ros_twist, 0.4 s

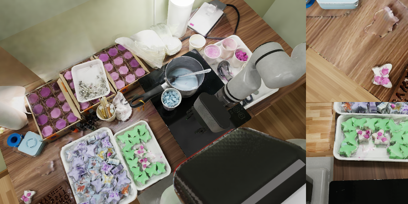R 180 -125 131, 1 36 -93, 100 -2 0, 51. L 268 553 83, 0 0 -100, -79 -61 0, 51. Camera 137 67 773, 27 -17 -95, -53 -85 0

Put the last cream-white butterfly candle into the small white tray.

right_twist: {linear: {x: 0.000, y: 0.000, z: 0.000}, angular: {x: 0.00, y: 0.00, z: 0.00}}
right_gripper: {position: 0.052}
left_twist: {linear: {x: 0.037, y: -0.063, z: -0.059}, angular: {x: 0.00, y: 0.00, z: 0.00}}
left_gripper: {position: 0.052}
